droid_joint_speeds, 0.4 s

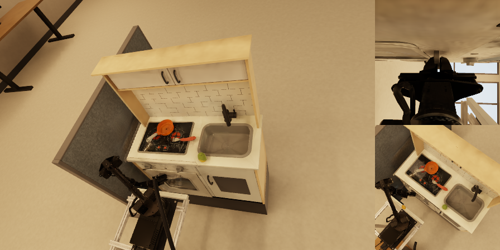R joints 65 82 5 -53 89 -92, 192 101 -150, 50 -87 -4, 2 -3 100, 8. Camera -175 -510 890, 51 42 -75, 27 -91 -32

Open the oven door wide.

[0.13, 0.03, -0.26, 0.58, 0.16, -0.15, 1.00]
